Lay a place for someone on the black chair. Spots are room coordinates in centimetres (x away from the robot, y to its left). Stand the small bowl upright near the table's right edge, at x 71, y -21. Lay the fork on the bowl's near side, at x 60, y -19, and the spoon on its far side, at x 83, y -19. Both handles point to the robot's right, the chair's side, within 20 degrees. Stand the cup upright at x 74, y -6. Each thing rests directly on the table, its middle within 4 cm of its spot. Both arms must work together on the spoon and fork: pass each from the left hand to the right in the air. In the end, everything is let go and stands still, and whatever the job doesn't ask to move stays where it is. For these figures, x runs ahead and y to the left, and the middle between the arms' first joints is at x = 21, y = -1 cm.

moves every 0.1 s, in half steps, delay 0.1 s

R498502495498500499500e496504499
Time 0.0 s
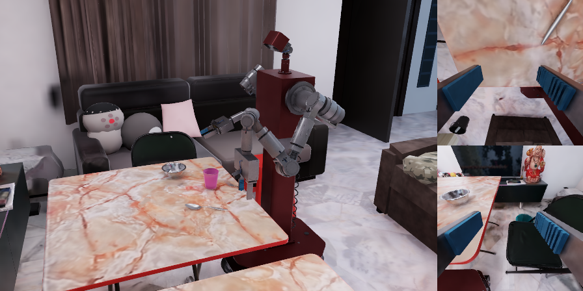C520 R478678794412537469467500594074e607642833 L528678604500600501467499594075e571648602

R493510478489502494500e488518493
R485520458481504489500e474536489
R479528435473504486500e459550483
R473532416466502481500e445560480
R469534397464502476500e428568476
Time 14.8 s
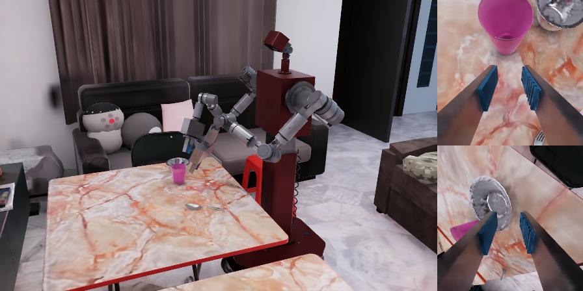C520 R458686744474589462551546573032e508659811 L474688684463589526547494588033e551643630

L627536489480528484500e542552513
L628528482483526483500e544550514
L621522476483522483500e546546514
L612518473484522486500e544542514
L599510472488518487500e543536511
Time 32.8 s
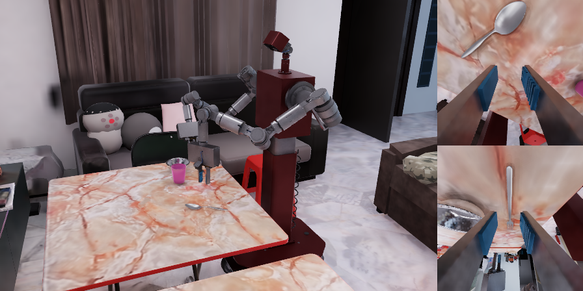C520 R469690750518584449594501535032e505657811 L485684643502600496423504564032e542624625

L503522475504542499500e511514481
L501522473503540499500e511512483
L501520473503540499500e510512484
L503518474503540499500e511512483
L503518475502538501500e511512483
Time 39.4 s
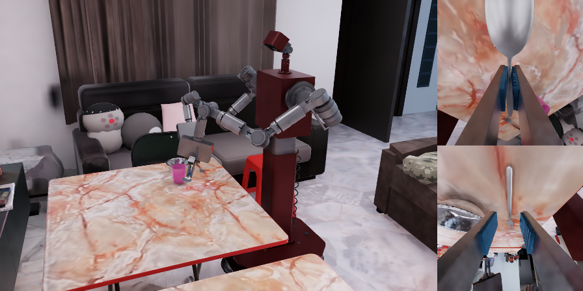C520 R469690750518584449594501535032e505657811 L468678649478598503404478516006e542626631

L484482522503468503495e488474509
L488486517503474503495e491476497
L490488509501482503495
L494494504502492501495
hold
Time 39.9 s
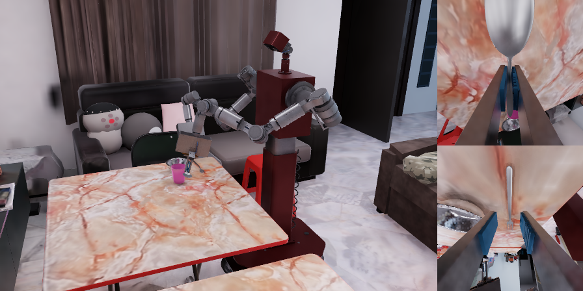C520 R469690750518584449594501535032e505657811 L465674653476597499403476491006e540622634

hold
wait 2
R497496480500502500500e497496490
R488488428499508502500e485486465
R479478365499512504500e474470435
R478464315499514508500e466452411
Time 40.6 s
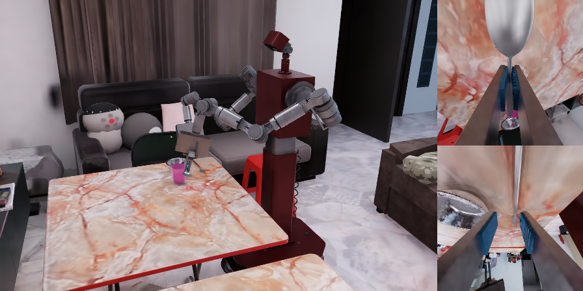C520 R467689739516584448595501530032e503655805 L465674654476597500403476491006e540622634

R482450291497516514500e469438397
R489440290495518519500e477430394
R494434304492518523500e488426398
R501434332491512524500e498430412
R505444374491510520500e503444433
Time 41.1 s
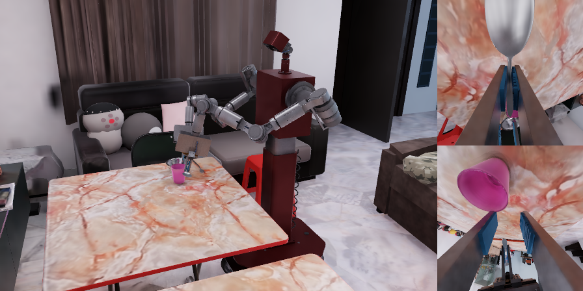C520 R463675686494582444598516513032e497639781 L465674654476597500403476491006e540622634

R503464427493506512500e504466461
R501486473e502486484
R499498496
hold
hold
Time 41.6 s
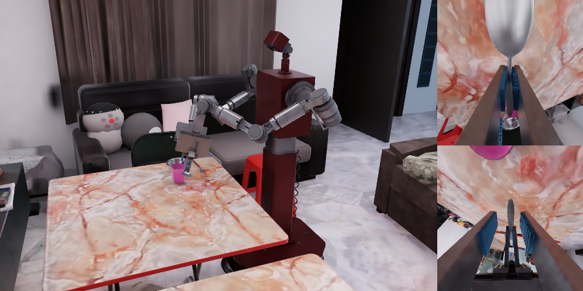C520 R464669672486579441597523509032e497632772 L465674654476597500403476491006e540622634

hold
L499492508
L500482517
L500478519
L500478519e492472499
L500488513e494480494
L499496502
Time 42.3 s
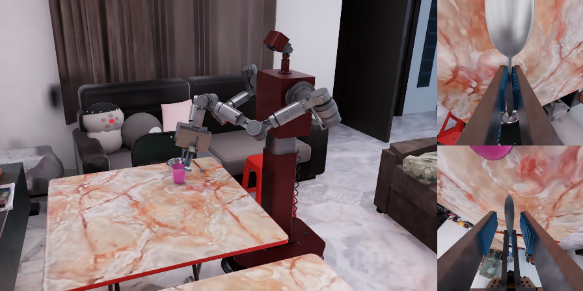C520 R464669672486579441597523509032e497632772 L465669659476597500403476492006e539618635

hold
hold
hold
hold
R500500500500500500468
R500500500500500500468
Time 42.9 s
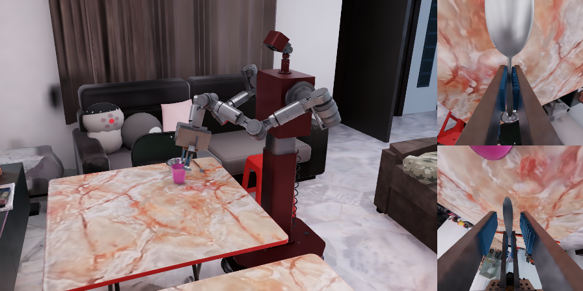C520 R464669672486579441597523509021e497632772 L465669659475597500403476492006e538617635

R500500500500500500490
R500500500500500500490
R500500500500500500490
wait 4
L500498500500500500527
L500498500500500500527
L499500502500500500510
L500500500
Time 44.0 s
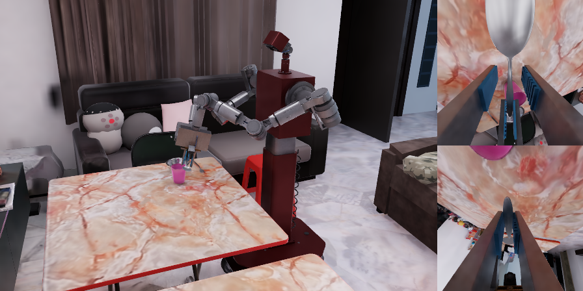C520 R464669672486579441597524509011e497632772 L465669659475597500403476491032e538617635

L506476500e495478483
L511454500e494468481
L511446498
L513448500
L518452485500500500540
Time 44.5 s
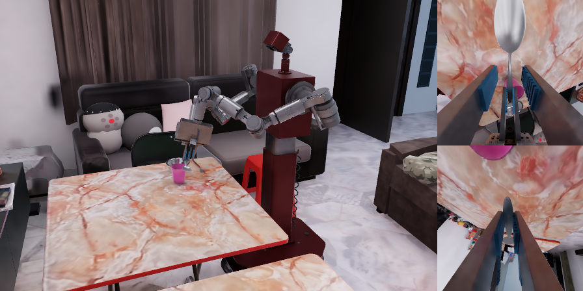C520 R464669672486579441597524509011e497632772 L467660659475597500403475491033e538612632

L522458470500500500540
L524462464500500500518
L525460466
L513478481
L501494496
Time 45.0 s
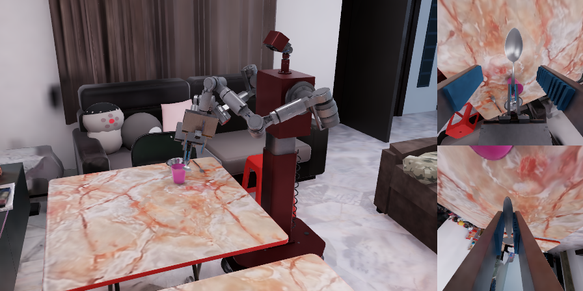C520 R464669672486579441597524509011e497632772 L473649651475597500403475492074e538610626

hold
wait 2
R495500502e500500500
R481504510501498503490e496500505
R464510523503496503490e492500510
R447514536503496503490e490502516
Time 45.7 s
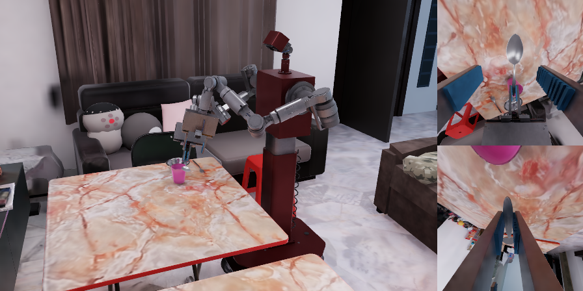C520 R461670674486580441596525510011e497632773 L473649651475597500403475491074e538609626

R434518546502496505490e488504521
R428524557502496505490e487504525
R423530566502494505490e486504527
R420534573502492505490e485502529
R425534579503492503490e485502531
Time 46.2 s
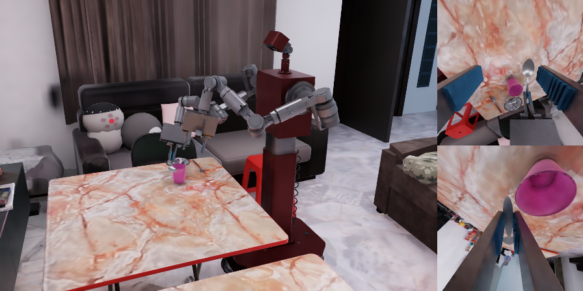C520 R442676689485581443594530517011e493633779 L473649651475597500403475491074e538609626

R430536581502492505490e485502531
R436538583501492504490e486504533
R444540584501492504490e487504531
R454540579501490504490e488504532
R461536573499490504490e490502528
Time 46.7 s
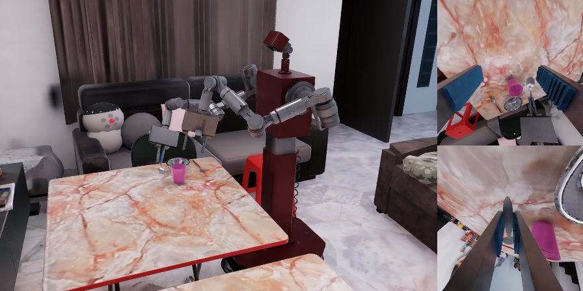C520 R425687711486581443590534527011e490634787 L473649651475597500403475491074e538609626

R468532565497492503490e492504527
R478526554499494504490e493504525
R484522543499496504490e496506522
R488518532499496504490e497504514
R493510519e498500506
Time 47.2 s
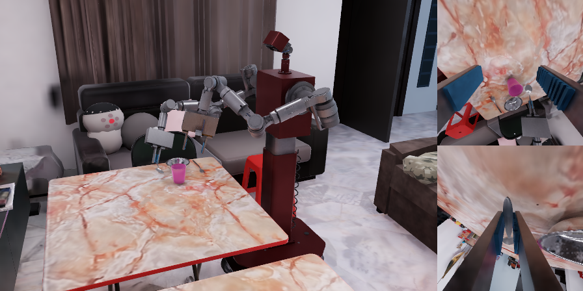C520 R418693726487579440586538532011e488634793 L473649651475597500403475491074e538609626

R500502506e499498502
hold
hold
hold
hold
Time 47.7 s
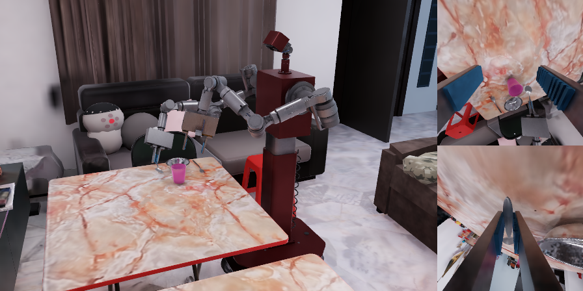C520 R417694727487579440586539533011e488634794 L473649651475597500403475491074e538609626

R497512501
R496524501498498499490
R496526501
R496522501
R496516499
R500512500
